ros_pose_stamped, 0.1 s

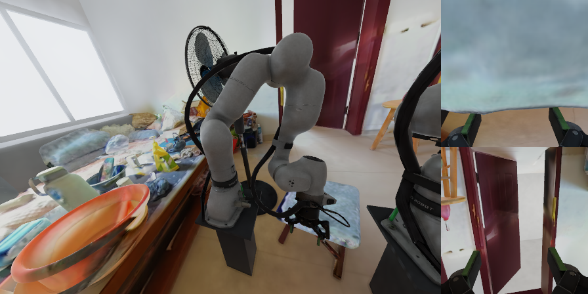R 667 -617 450, 96 26 -7, -26 96 0, 91. L -10 -9 258, -26 8 -96, -25 -97 -1, 91. Camera -436 49 883, 81 45 -39, 40 -89 -20
right_pose: {position: {x: 0.6665, y: -0.6165, z: 0.4499}, orientation: {x: -0.096, y: 0.725, z: 0.091, w: 0.676}}
right_gripper: {position: 0.0905}
left_pose: {position: {x: -0.0099, y: -0.0090, z: 0.2576}, orientation: {x: -0.983, y: 0.125, z: 0.135, w: 0.023}}
left_gripper: {position: 0.0905}

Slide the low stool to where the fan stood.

right_pose: {position: {x: 0.6665, y: -0.6165, z: 0.4500}, orientation: {x: -0.096, y: 0.725, z: 0.092, w: 0.676}}
right_gripper: {position: 0.0908}
left_pose: {position: {x: -0.0021, y: -0.0148, z: 0.2557}, orientation: {x: -0.980, y: 0.143, z: 0.139, w: 0.022}}
left_gripper: {position: 0.0908}
